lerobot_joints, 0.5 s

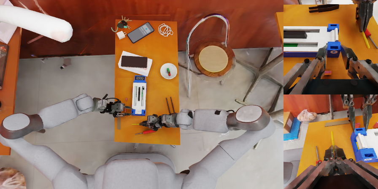R joints 52 42 -129 121 63 13 -9, 293 -23 53, 1 76 -64, 100 -2 0, 5. L joints -35 -40 104 -104 -60 -12 29, 366 27 50, -4 -81 -59, -100 5 0, 28. Camera 118 -30 1391, 25 0 -97, -1 -100 0
{"right_j1.pos": 52.0, "right_j2.pos": 42.4, "right_j3.pos": -128.8, "right_j4.pos": 121.2, "right_j5.pos": 63.2, "right_j6.pos": 13.0, "right_j7.pos": -9.2, "right_grip.pos": 6, "left_j1.pos": -34.6, "left_j2.pos": -40.0, "left_j3.pos": 103.8, "left_j4.pos": -103.7, "left_j5.pos": -59.6, "left_j6.pos": -11.7, "left_j7.pos": 28.8, "left_grip.pos": 32}

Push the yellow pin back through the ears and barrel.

{"right_j1.pos": 59.4, "right_j2.pos": 32.7, "right_j3.pos": -133.2, "right_j4.pos": 114.9, "right_j5.pos": 61.4, "right_j6.pos": 15.4, "right_j7.pos": -23.0, "right_grip.pos": 0, "left_j1.pos": -34.6, "left_j2.pos": -40.0, "left_j3.pos": 103.8, "left_j4.pos": -103.7, "left_j5.pos": -59.6, "left_j6.pos": -11.7, "left_j7.pos": 28.8, "left_grip.pos": 0}
